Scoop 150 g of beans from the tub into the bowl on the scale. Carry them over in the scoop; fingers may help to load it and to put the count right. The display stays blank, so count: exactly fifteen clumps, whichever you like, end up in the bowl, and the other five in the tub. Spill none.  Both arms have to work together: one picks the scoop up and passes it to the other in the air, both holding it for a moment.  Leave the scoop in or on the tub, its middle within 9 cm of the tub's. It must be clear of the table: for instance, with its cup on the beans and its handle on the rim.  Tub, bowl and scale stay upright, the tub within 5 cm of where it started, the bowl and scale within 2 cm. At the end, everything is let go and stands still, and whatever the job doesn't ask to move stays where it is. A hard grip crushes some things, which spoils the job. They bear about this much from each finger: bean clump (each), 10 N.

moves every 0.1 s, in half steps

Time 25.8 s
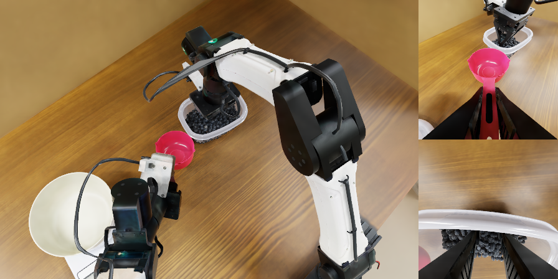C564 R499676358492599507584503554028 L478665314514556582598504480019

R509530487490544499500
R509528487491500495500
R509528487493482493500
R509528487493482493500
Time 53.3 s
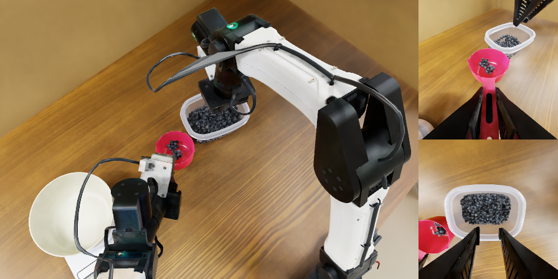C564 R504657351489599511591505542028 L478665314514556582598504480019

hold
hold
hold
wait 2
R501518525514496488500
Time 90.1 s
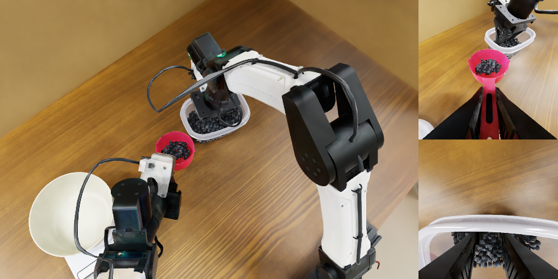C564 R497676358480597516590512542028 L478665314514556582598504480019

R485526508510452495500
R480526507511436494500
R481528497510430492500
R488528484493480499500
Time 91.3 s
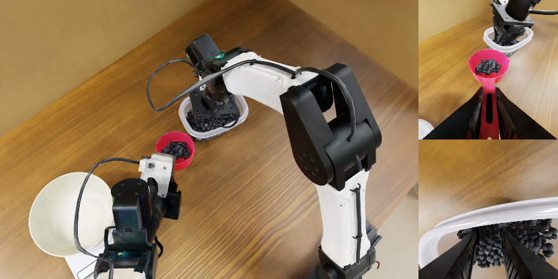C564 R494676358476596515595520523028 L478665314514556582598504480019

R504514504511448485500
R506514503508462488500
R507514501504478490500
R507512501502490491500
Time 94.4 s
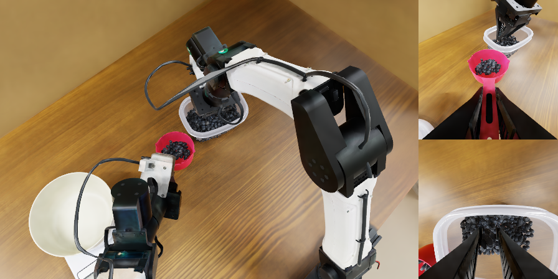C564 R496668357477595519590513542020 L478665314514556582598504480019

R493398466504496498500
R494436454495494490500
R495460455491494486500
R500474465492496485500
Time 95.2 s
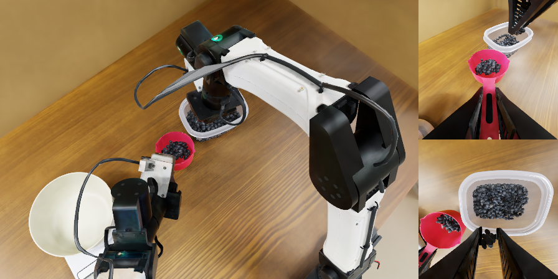C564 R498658345488599507589507546020 L478665314514556582598504480019

R492490506
R489490506
R489488506
R490490505
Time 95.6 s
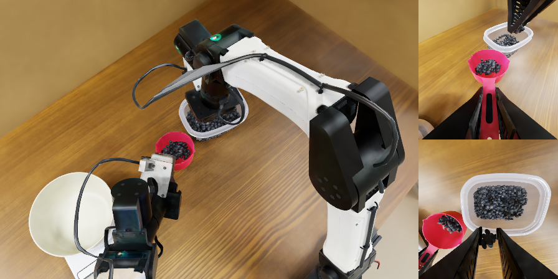C564 R498658345488599509589507545020 L478665314514556582598504480019

R496496504
hold
hold
hold
R484498491497496503500
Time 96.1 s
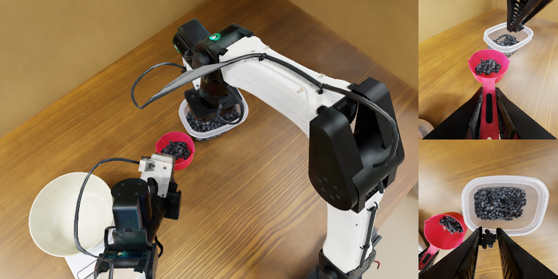C564 R497657345488599510589506545020 L478665314514556582598504480019

R469496480496492504500
R436492452491482510500
R412494428484474515500
R405514411475474515500
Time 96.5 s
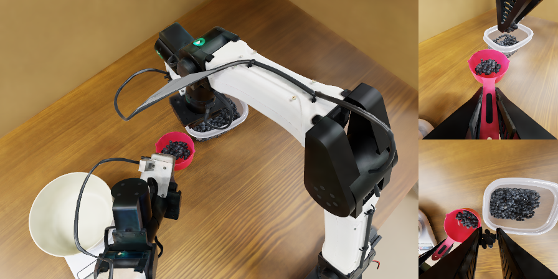C564 R490654340485598509585509552020 L478665314514556582598504480019

R411538405469476513500
R444562430469486504500
R473574456473492497500
R491554481481498497508
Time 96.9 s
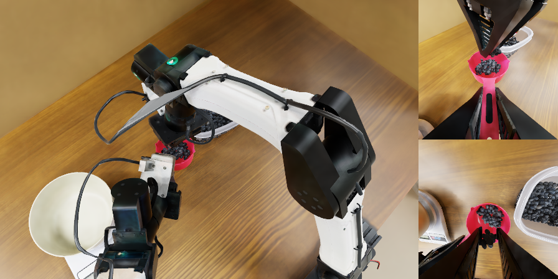C564 R479658329481598496579518559020 L478665314514556582598504480019

R497536489487500499508
R497524492490500499505
R497522492492500500500
R497522492492500500500
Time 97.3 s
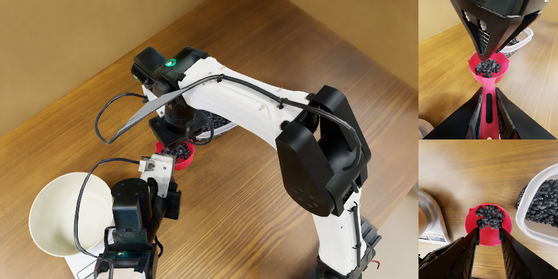C564 R479660329482598495579518559028 L478665314514556582598504480019

R497522492492500500500
R500480494499502507500
R504434498506504514500
R515432511510506512500
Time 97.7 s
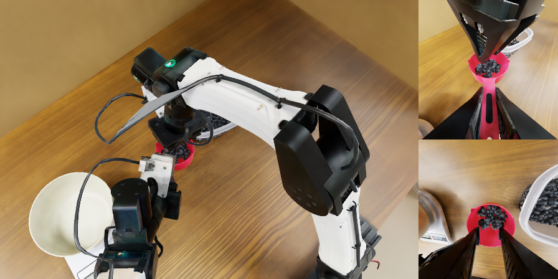C564 R478659329479598494579520558028 L478665314514556582598504480019

R524438522512506511500
R547456546513512504500
R568472571515516498500
R590482585517518491500
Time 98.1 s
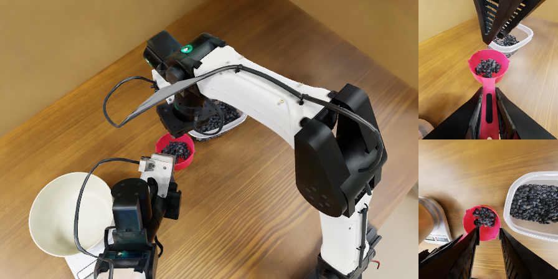C564 R482655334476597498581521554028 L478665314514556582598504480019

R600488589521518486500
R603496586519516482500
R603504580518514481500
R582506561513508482500
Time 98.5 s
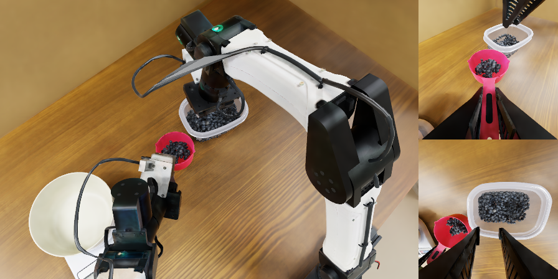C564 R497656349483598507589512544028 L478665314514556582598504480019

R564508545511504485500
R542506525506500487500
R526506513504498490500
R522506509502498491500
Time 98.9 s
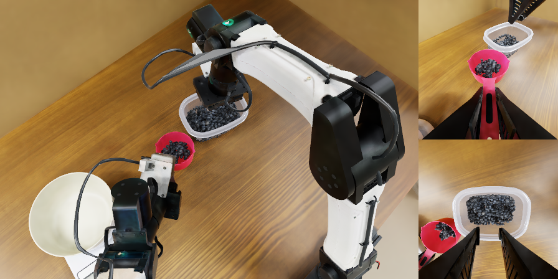C564 R501656352486598510590509543028 L478665314514556582598504480019

R520506508501498493500
R519506509501498493500
R519506509501500493500
R516504506503500494500
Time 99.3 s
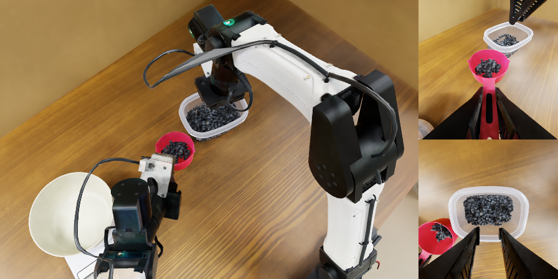C564 R502657353487599511590507543028 L478665314514556582598504480019

R510500504
R506498500
hold
hold
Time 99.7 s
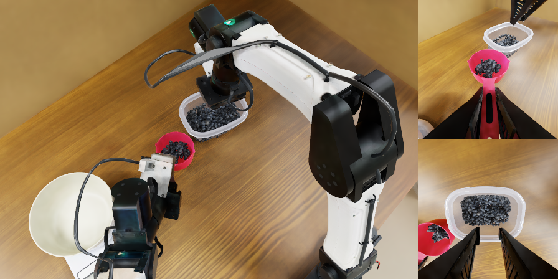C564 R503657353489599511590505544028 L478665314514556582598504480019

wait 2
R482516514503500503500
R463534529507498504500
R456560533
R459578525
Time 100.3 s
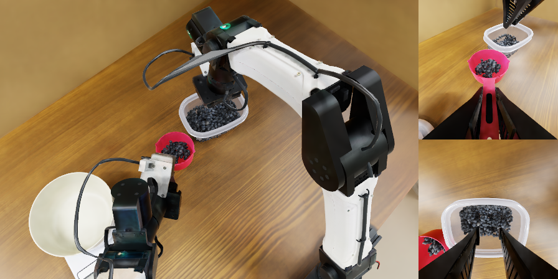C564 R500663358487598515590505544028 L478665314514556582598504480019

R469578507494498495500
R478570494490498493500
R485560492490500493500
R487552494491500495500
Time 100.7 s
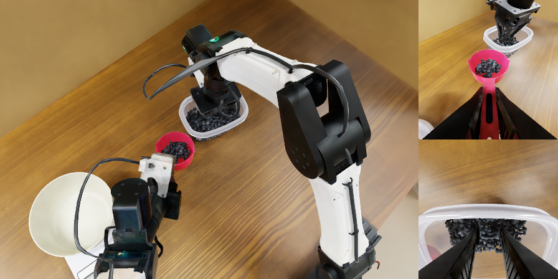C564 R500674358492599508590504544028 L478665314514556582598504480019

R486540495493500496500
R486530498
R488526492494500497500
R491524486493500496500
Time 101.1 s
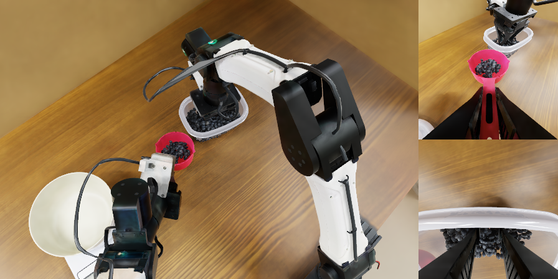C564 R500676358492599507590504544028 L478665314514556582598504480019

R490524488494500497500
R488524489494500497500
R490524488494500497500
R490524488494500497500
R490524488494500497500
R491522489494500497500
R495520490494502497500
R501510496
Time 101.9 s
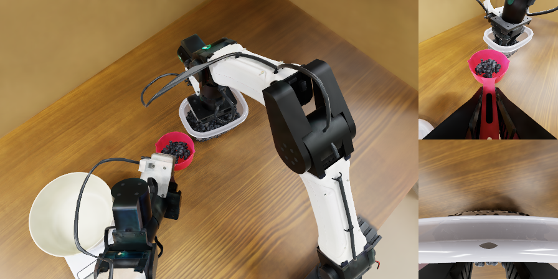C564 R498680356494600504589503545028 L478665314514556582598504480019

R500492503
R500492503
R500492503
R499492501
R499492501
R500492503
R499492501
R499494501
R499494501
R500494503
R499494501501498501491
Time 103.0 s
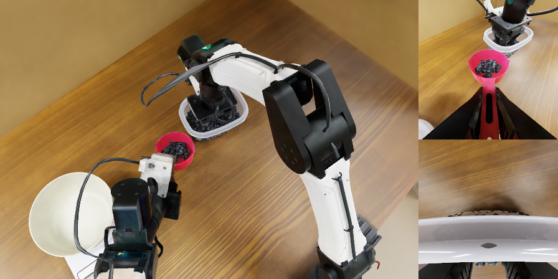C564 R498680356494600504590503544028 L478665314514556582598504480019

R499494501501498501491
R500494500501500501495
R501494501
R501496501
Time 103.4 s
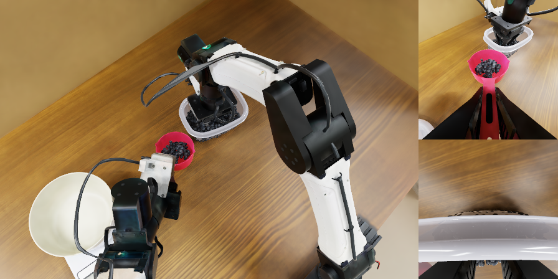C564 R498680356495600504590503544020 L478665314514556582598504480019

R500496500
R496472504506498503500
R493448510510500507500
R491412510519500512500
R488384510523498516500
R490386475515496511500
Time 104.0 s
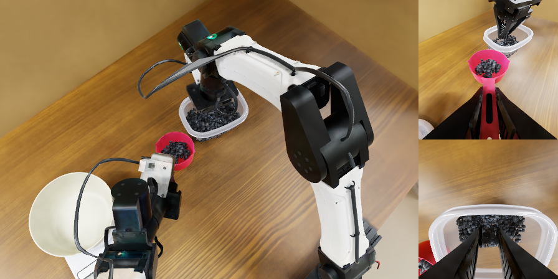C564 R497669358489599512590504544020 L478665314514556582598504480019

R493404442503492506500
R493450434493490499500
R492484438490492496500
R494504462491496498500
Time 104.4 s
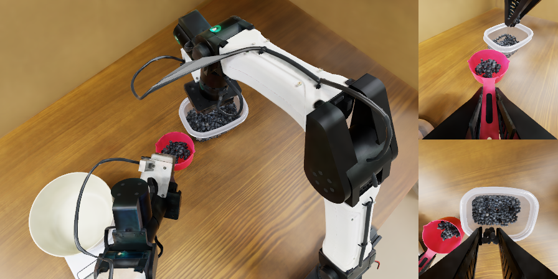C564 R497656349488599511588505548020 L478665314514556582598504480019

R496508478494498497500
R495502487
R497502489
R495502490
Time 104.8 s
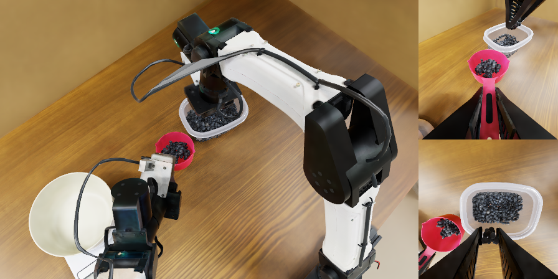C564 R497657348489599510588505548020 L478665314514556582598504480019

R495502490
R495502490
R497500494
hold
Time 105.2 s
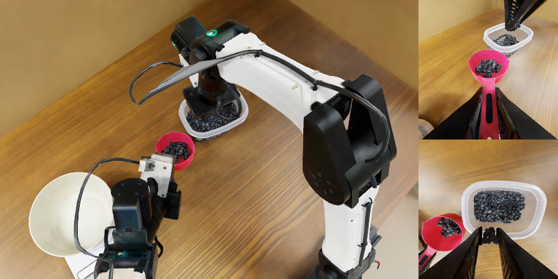C564 R497657347489599509587505549020 L478665314514556582598504480019

hold
hold
R487496488499498504500
R473494476497494506500
R441490446492488512500
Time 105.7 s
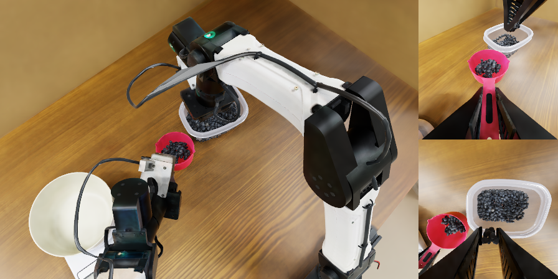C564 R495657346488599509587506549020 L478665314514556582598504480019

R416488423487482518500
R409504406480480516500
R414518405475482515500
R445538436478488507500
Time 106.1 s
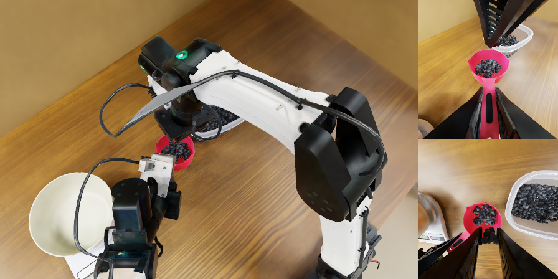C564 R481655330479598499579518559020 L478665314514556582598504480019

R473556467480494498500
R492554490487500494508
R499550499490500493508
R499536501494500495505
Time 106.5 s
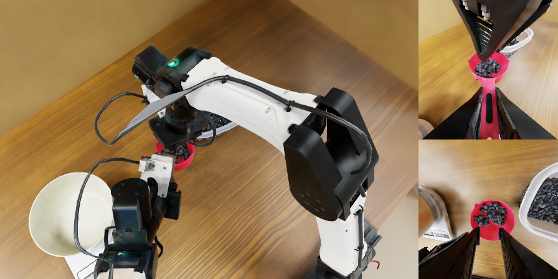C564 R479658327479597494578521559027 L478665314514556582598504480019

R499532501494500495500
R499532504494500495500
R497532503496500496500
R500488506502502504500
